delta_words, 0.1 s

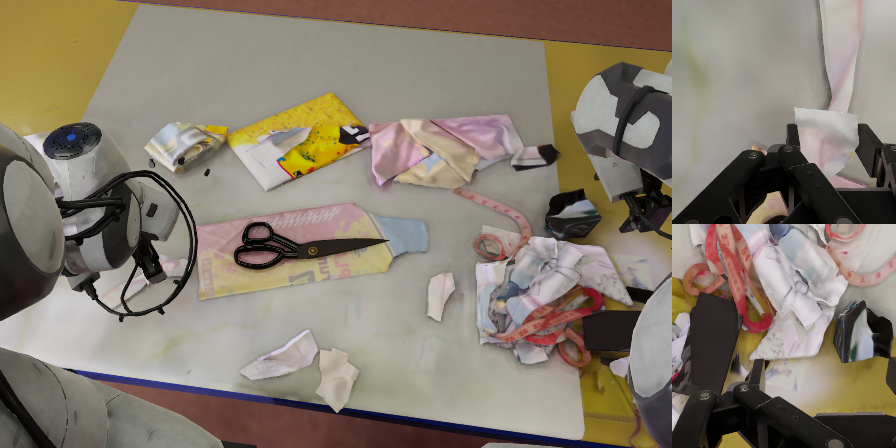R 414 749 478, 0 100 0, -18 0 98, 88. L -308 896 448, 2 100 0, -52 1 85, 45. Camera 968, 0 86 51, 100 0 0

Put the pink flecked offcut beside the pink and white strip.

R right 0 close 1 L left 59 down 5 away 12 cw 1 tipleft 1 close 40
